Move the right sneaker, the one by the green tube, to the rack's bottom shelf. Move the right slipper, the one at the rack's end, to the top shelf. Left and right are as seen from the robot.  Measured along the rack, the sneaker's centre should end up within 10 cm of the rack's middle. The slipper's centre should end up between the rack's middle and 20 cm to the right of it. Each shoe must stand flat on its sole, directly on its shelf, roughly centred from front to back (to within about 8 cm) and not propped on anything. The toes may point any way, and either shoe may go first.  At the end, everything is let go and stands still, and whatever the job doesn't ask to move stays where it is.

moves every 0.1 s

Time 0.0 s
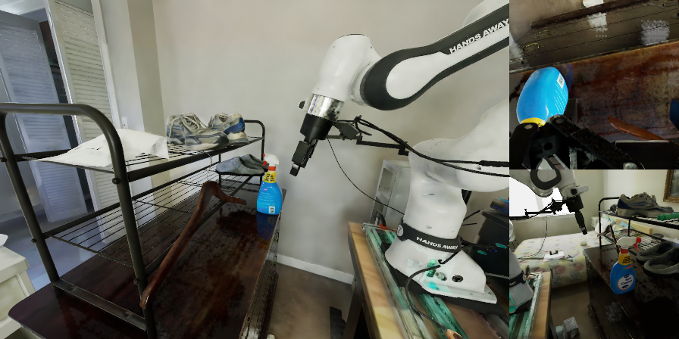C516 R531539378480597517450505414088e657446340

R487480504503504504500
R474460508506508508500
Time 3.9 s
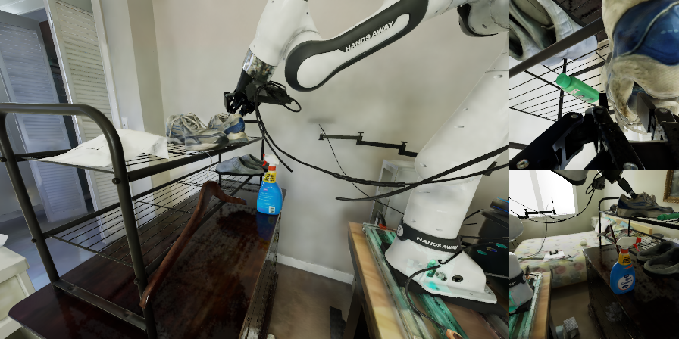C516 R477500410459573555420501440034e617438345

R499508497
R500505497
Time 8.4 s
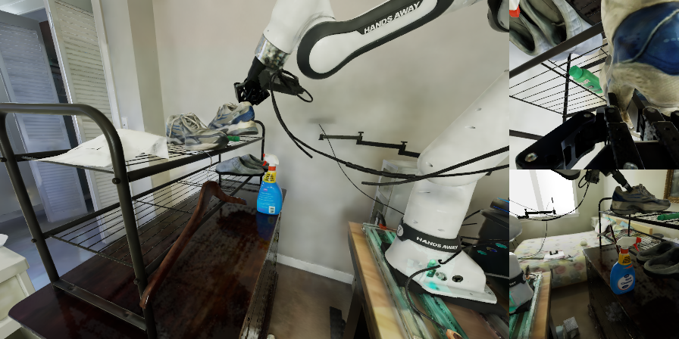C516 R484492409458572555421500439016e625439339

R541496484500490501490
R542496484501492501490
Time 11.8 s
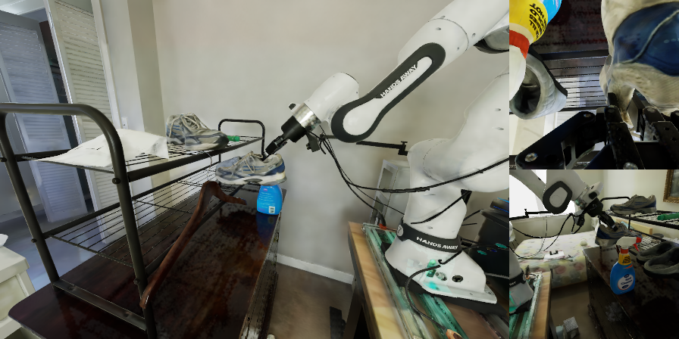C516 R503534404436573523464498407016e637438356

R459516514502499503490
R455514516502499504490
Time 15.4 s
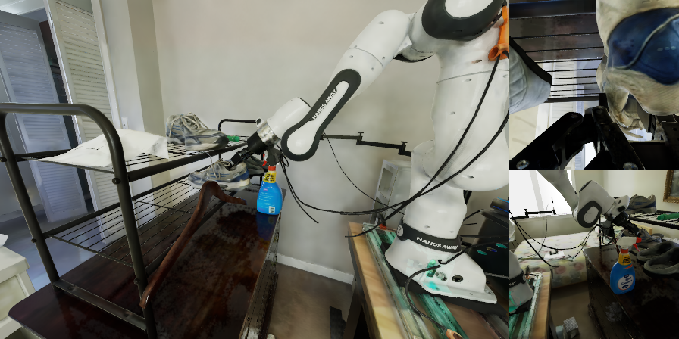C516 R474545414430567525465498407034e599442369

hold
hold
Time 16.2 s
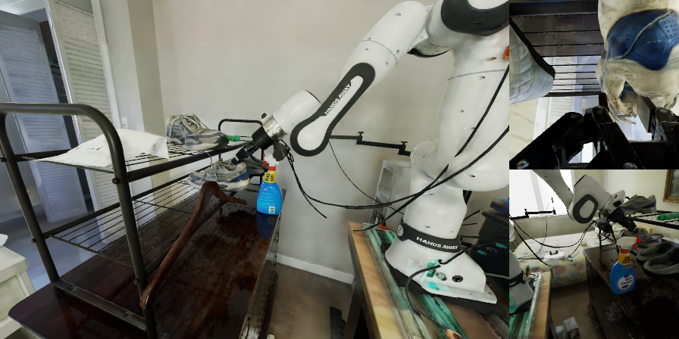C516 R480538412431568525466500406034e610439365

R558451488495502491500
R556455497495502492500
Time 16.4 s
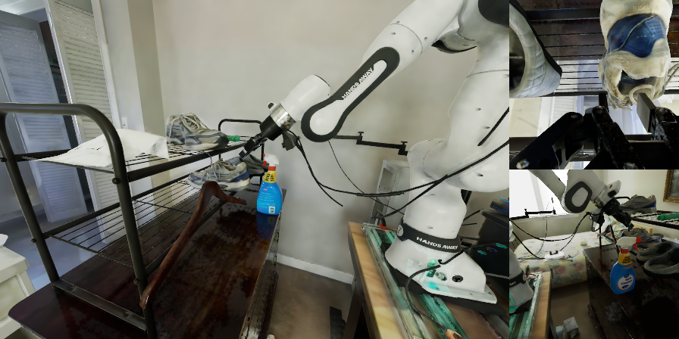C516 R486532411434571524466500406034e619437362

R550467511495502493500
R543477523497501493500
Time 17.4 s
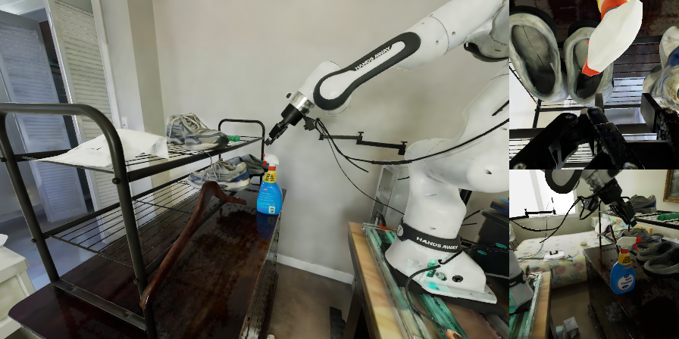C516 R511523432444580522463500407041e642439362

R502498536499501499500
R501501539
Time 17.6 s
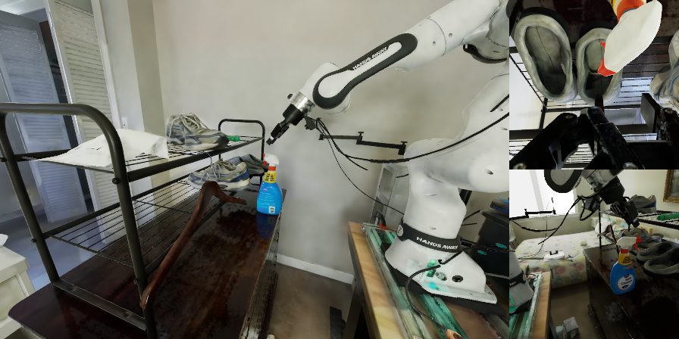C516 R513523438444580522463499407041e643440363

R502503547500501498500
R501503542
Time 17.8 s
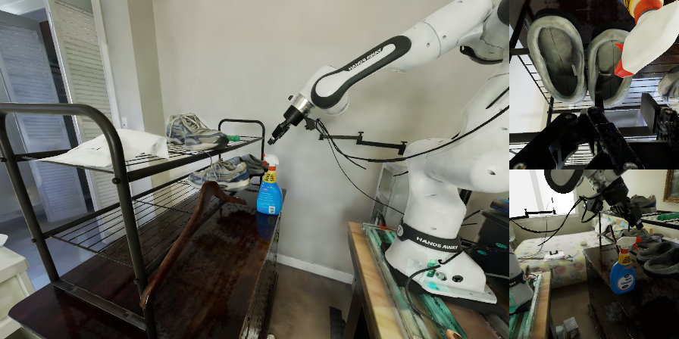C516 R515524443444580522462499407041e642439365

R500504544
R499505546500502498500
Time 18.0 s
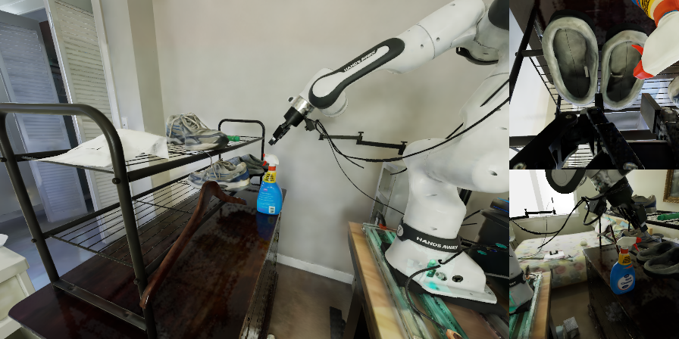C516 R517525448445580522462499407041e640439367

R500506549
R499505544
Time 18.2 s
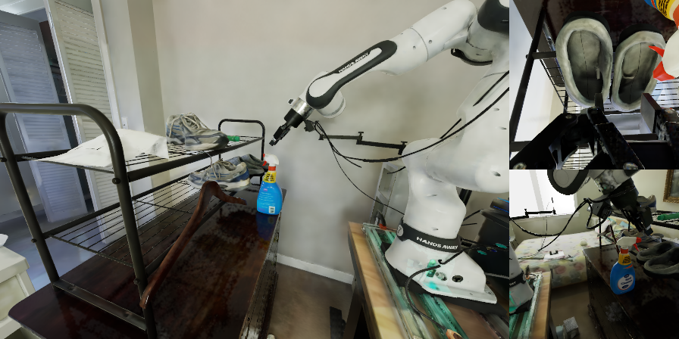C516 R518526454445581522461499408041e638439369

R497505541
R496504536501501499500
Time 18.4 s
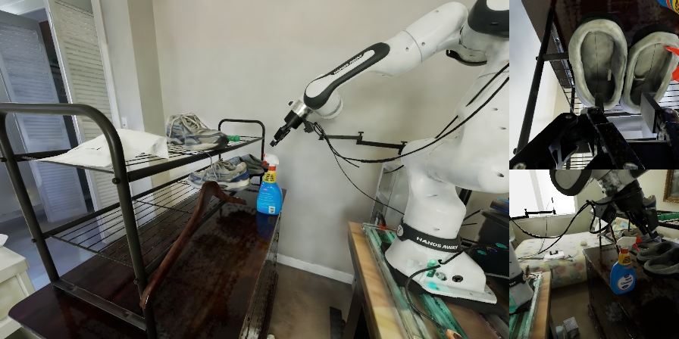C516 R519528459446581522461498408041e636439371

R495503534
R495502531
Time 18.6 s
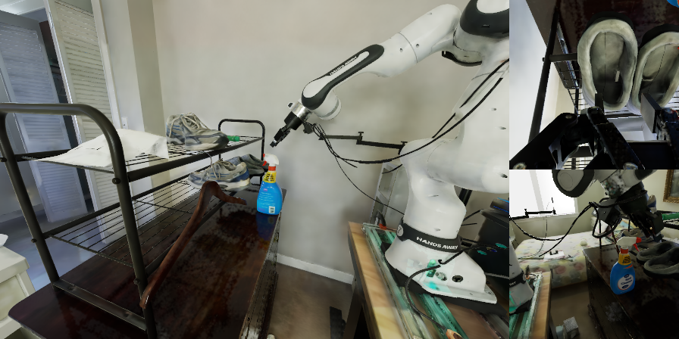C516 R520529461446581522461498408041e634439372

R495500528502502499500
R494499524
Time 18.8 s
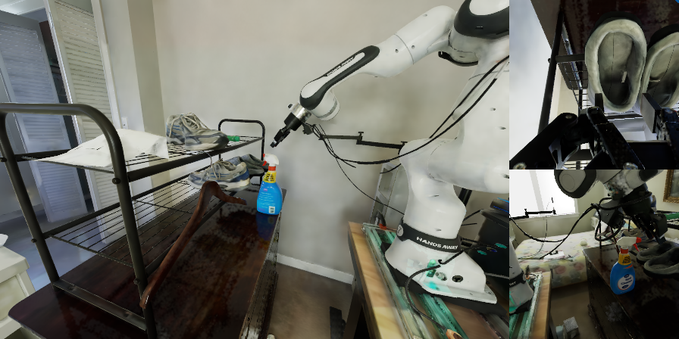C516 R521530465446581522460498408041e632439373

R494498522
R494498521
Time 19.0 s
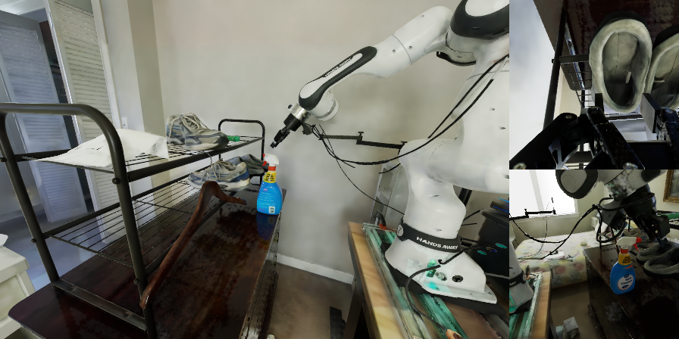C516 R521531466446581522460498409041e631439374

R495497521
R495497521
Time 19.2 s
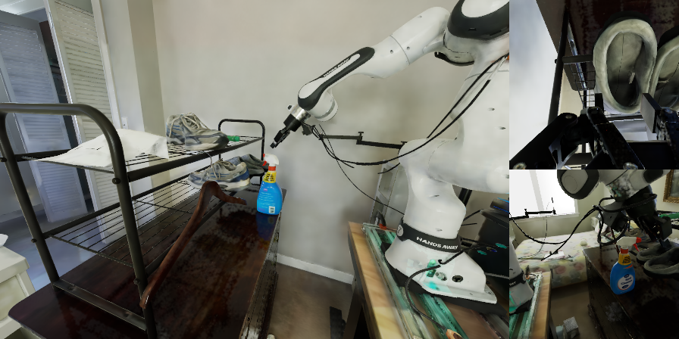C516 R521531468446581522459498409041e630439374

R494496518
R494496515
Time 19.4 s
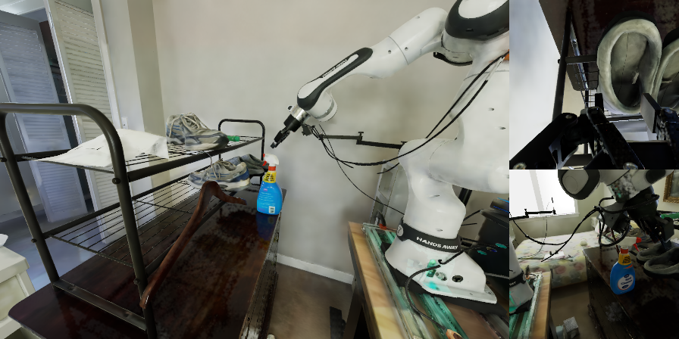C516 R521531469446581523459499409041e629439374

R493495513
R493494511
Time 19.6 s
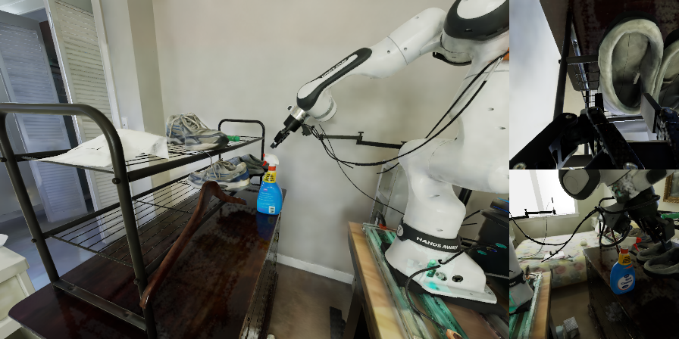C516 R521532469446581523459499409041e629439374

R493494511
R493494511
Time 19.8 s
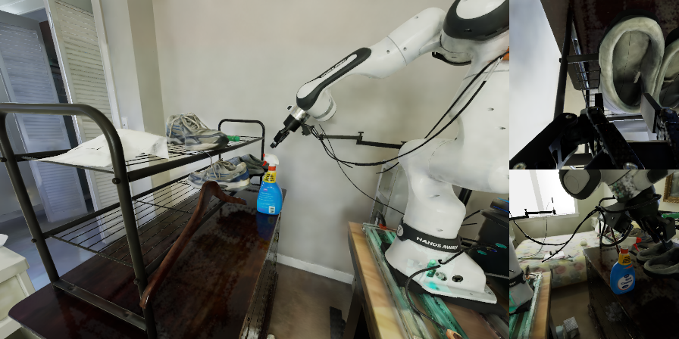C516 R521531470446581523459499409041e628439374

R494495510
R496497507
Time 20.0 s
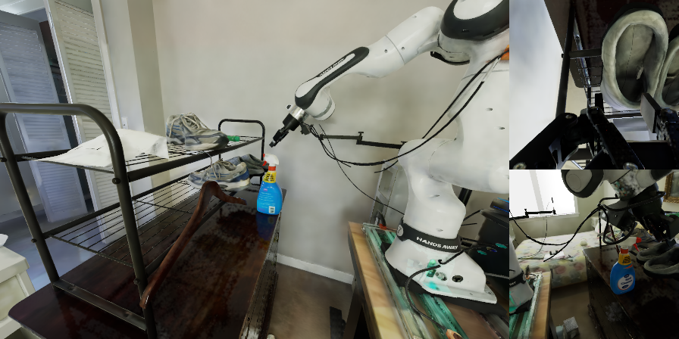C516 R520530471446581524459500409041e627439374

R498499504
hold
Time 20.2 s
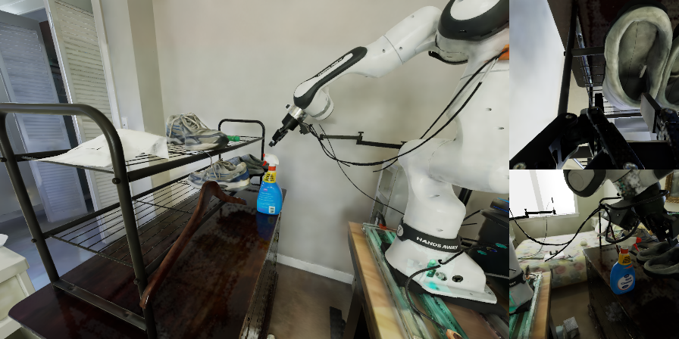C516 R519530472447581524459500409041e625439374

hold
hold
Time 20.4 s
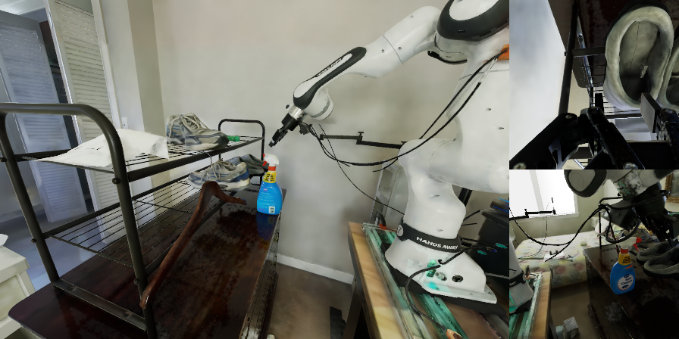C516 R519530472447581524459501409041e625439375

R501500498
R501500498
R501500498
R501500498
R501500498
R501500498
R501500498
R493512502500498501500
R484523506500497501500
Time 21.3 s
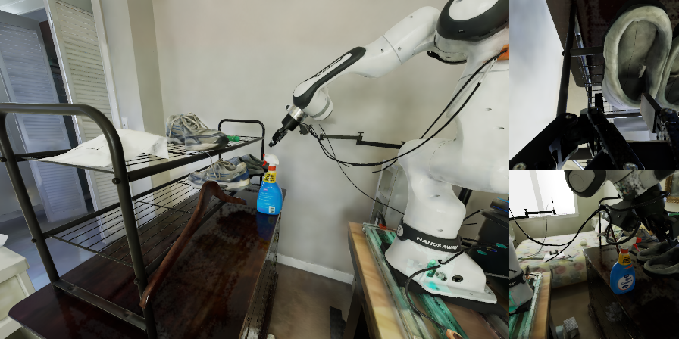C516 R519530472446581524459500409041e625439375

R482528508500497500500
R477533515502497497500
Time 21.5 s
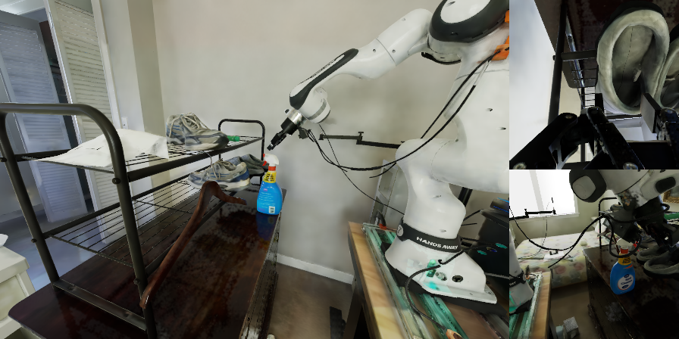C516 R516536471443580519462495408041e619439375

R472535519504497496500
R475529521505498496500
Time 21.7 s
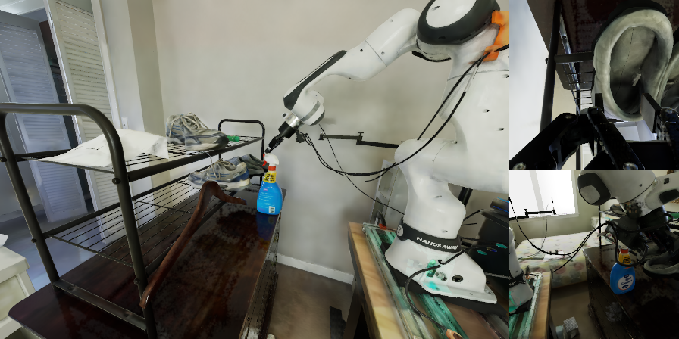C516 R513540472442579518464495407041e610440374

R474534523505499495500
R474538522504499495500
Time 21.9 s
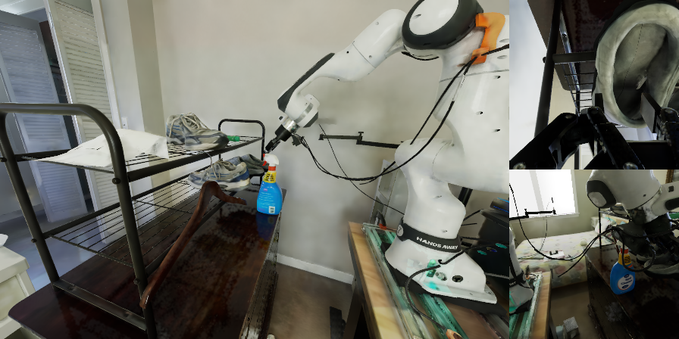C516 R510543473442579519465496406041e603442373

R481531520503500495500
R485530519503501495500
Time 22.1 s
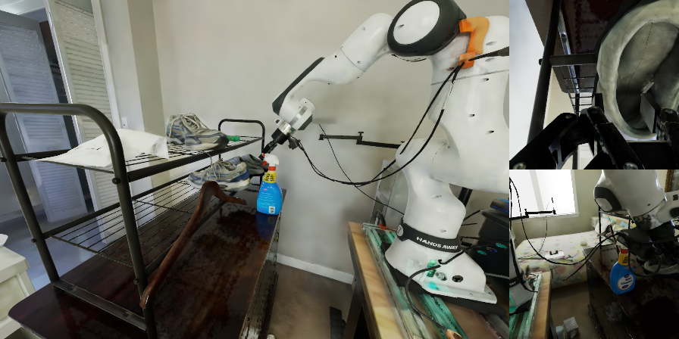C516 R507548474442580519466497406041e595444372

R487527517502501496500
R490521514
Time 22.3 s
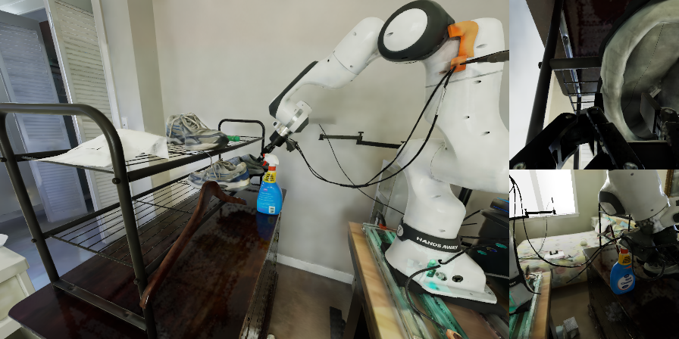C516 R505552476444580520465499406041e589447372

R493517512
R496511511
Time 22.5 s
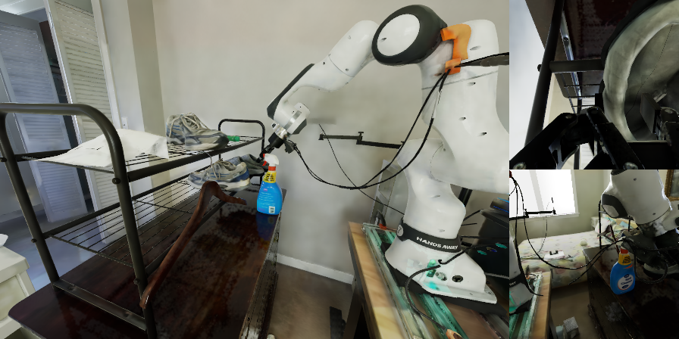C516 R504553477444581520465499406041e586448373

R498508509
R499506507501501499460
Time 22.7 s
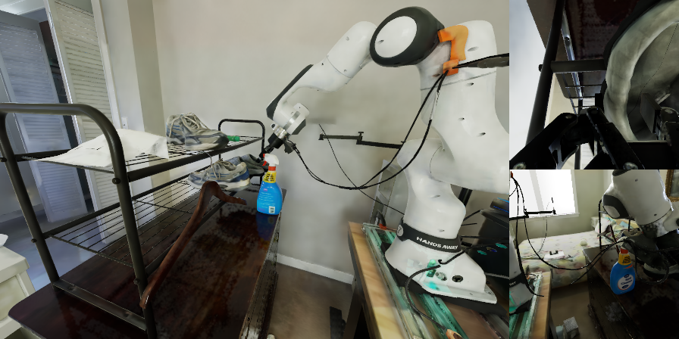C516 R503554477444581520465499406041e586448373

R499506506501501499460
R499506506501501499461
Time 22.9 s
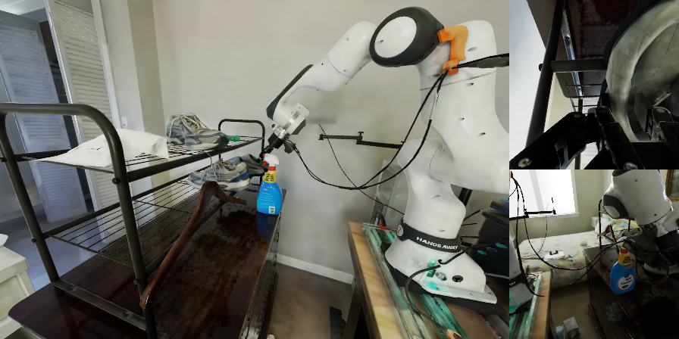C516 R503554477444581520465499406025e585449373

R500506506501501499470
R500506505501501499479
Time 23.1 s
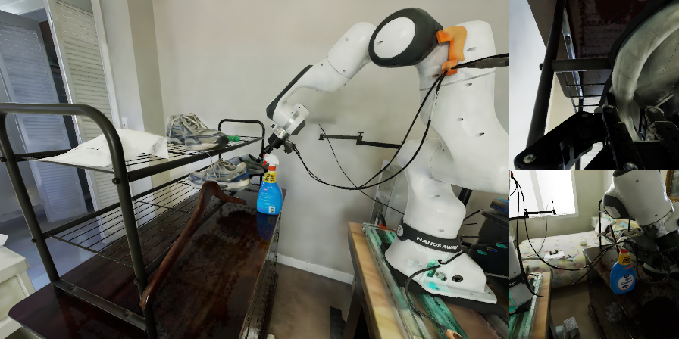C516 R503554478444580520465499406019e585449373

R501505504500500499481
R501505503500500499481
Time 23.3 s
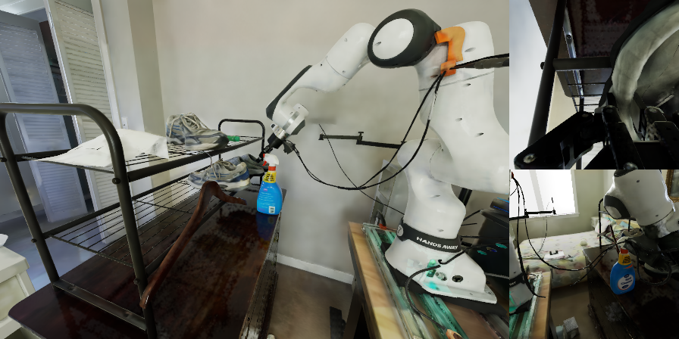C516 R503554478444580520465499406019e585449373

R502505502500500498481
R502505500
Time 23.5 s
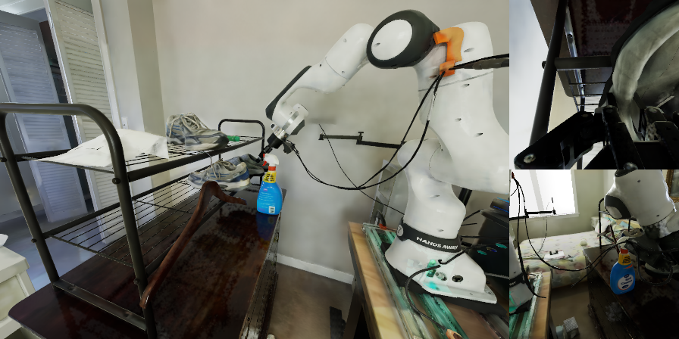C516 R503554479444580521465500406019e585449374

R503505499
R503505499
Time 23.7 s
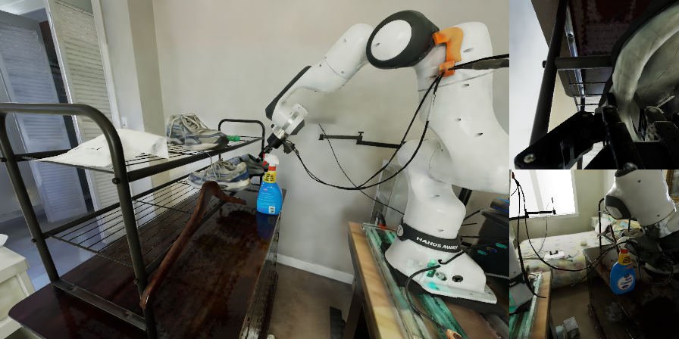C516 R502554479444580521465500406019e584449374

R503505499
R505497499
R506490499
R513487498
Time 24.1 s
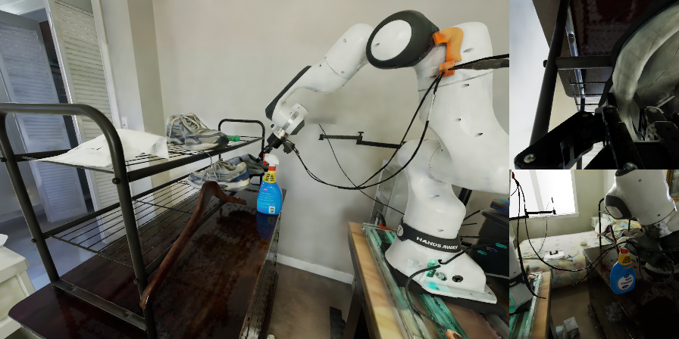C516 R503554479445581521466501406019e584449374

R518485497
R520484495
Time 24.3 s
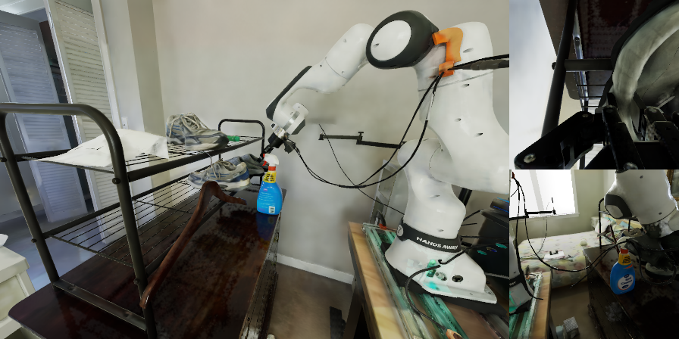C516 R505554481447582522466502406019e585449374

R519482492498501502490
R516481489498501503490
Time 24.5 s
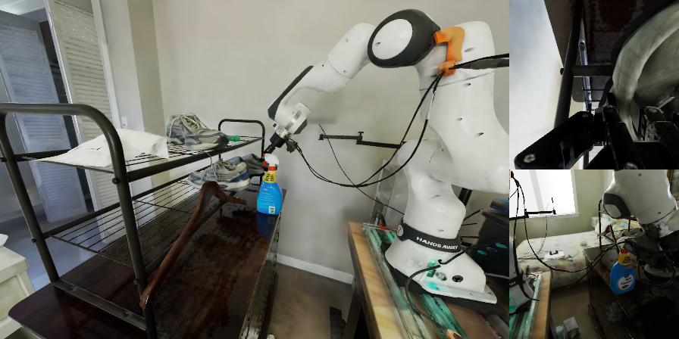C516 R508554481447582522466503406019e586448374

R513481488498501503490
R510480488498501503490
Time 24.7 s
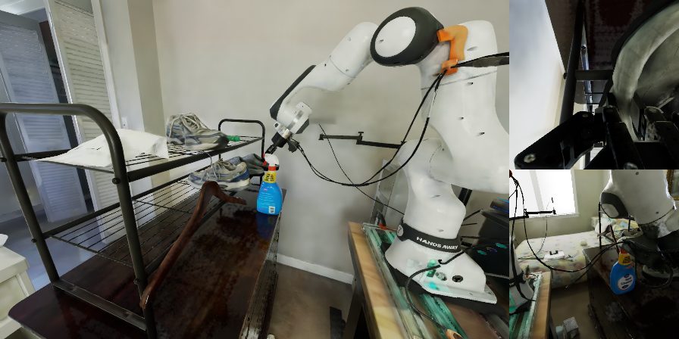C516 R510553481448582521466502406019e588448374

R509479488498501504490
R509479489499501504490
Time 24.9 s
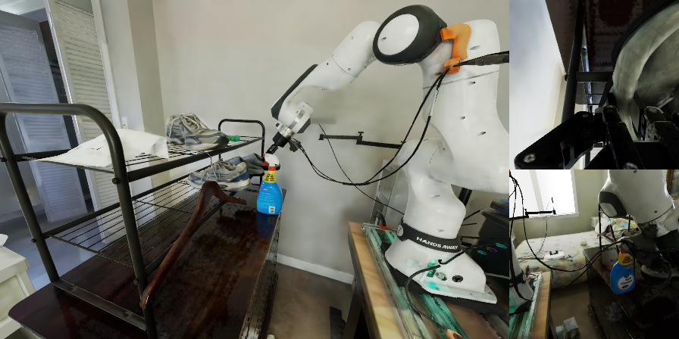C516 R511553481447582521466502406019e589447374

R506480490499501504490
R504481490499501503490
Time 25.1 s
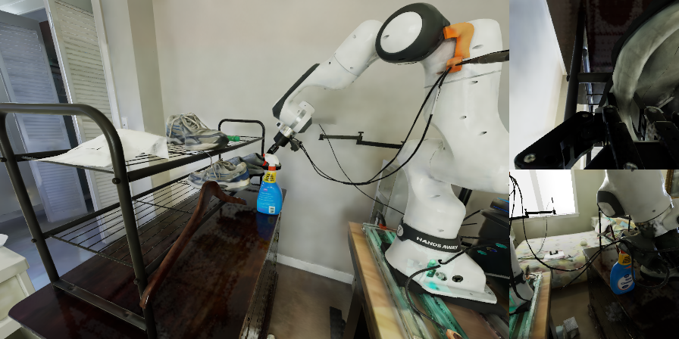C516 R513552481447582521466502406019e591446374

R501483490499501503490
R500484490499501503490
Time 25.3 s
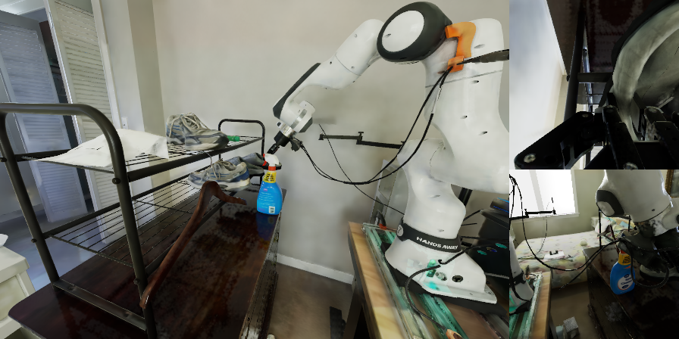C516 R513552480447582521466502406019e591446374

R500484491499501503490
R500484492499501503490
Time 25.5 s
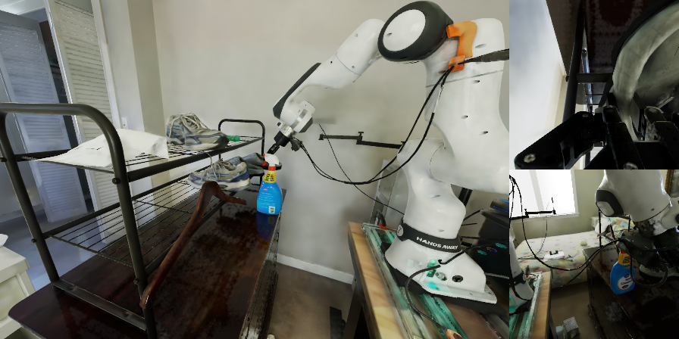C516 R513552480448583521466502406019e592446374

R499484493498501504490
R499486494499501504490
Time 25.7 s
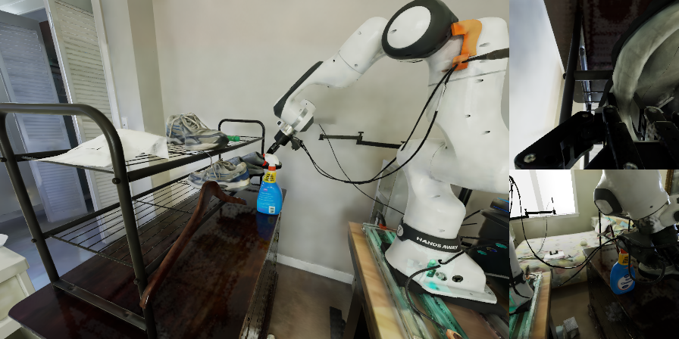C516 R513550479447582521465502406019e593445373

R500490497499501503490
R500494498
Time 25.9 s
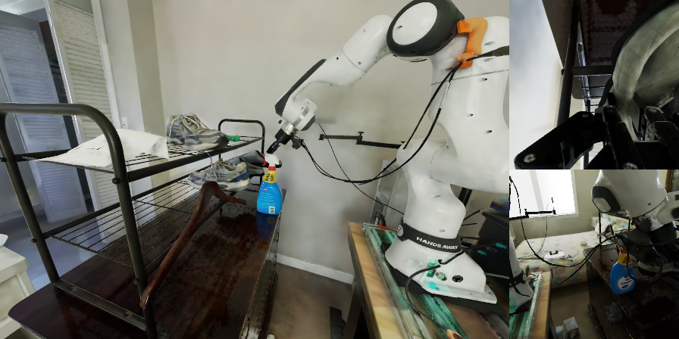C516 R513548478446581521465501406019e596444373

R500498500
hold
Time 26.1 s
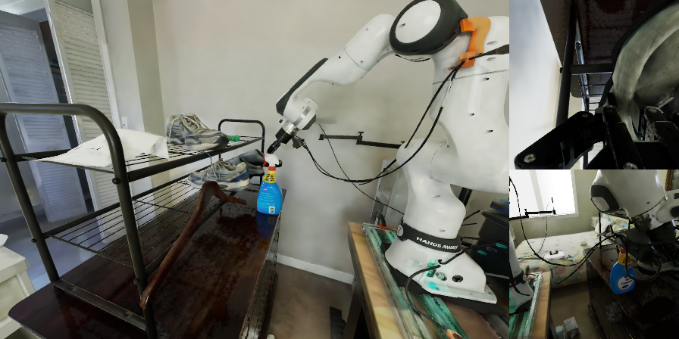C516 R513547478445581520465499406019e598443374

R499502502
R499502502
R499502502
R499502503
R499502503
R500502503
R500502503
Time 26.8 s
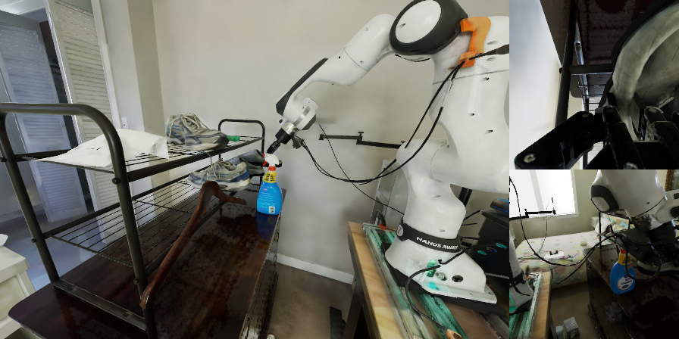C516 R513548477445581520465500406019e597443373

R499501503
R499500502
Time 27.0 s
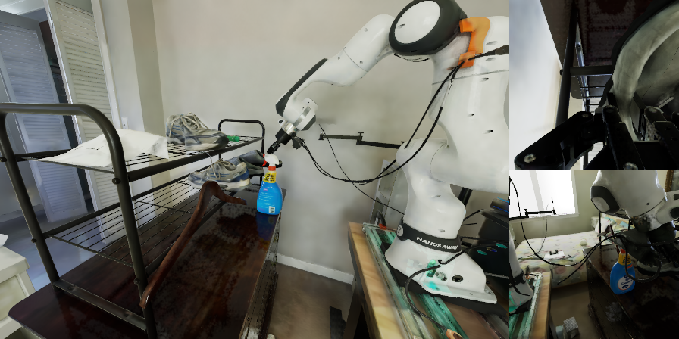C516 R513548478445581521465500407019e597444373

R499499502
R499499502
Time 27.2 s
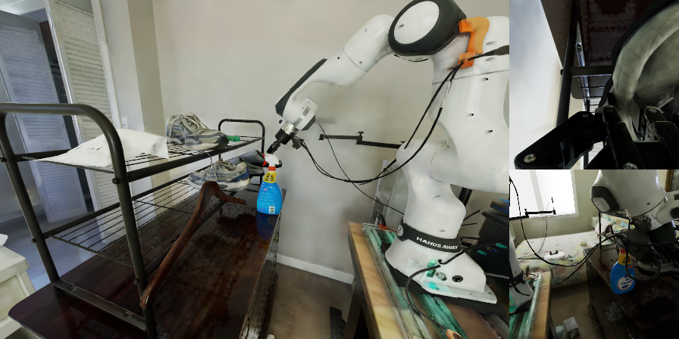C516 R513548478446581521464500407019e597444373

R499499502
hold
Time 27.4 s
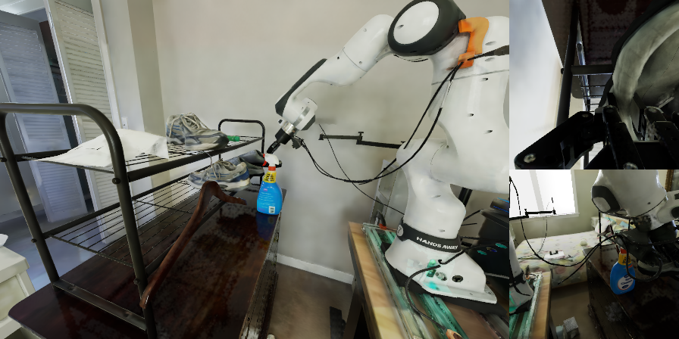C516 R513548478446581521464500407019e596444373

hold
hold
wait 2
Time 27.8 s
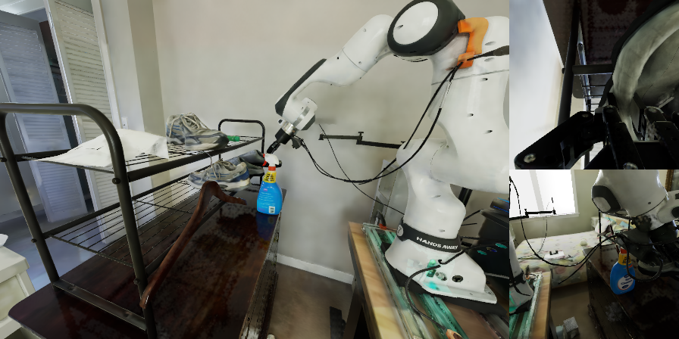C516 R513548478446581521464501407019e596444373

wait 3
R499500498
R512494494499499500490
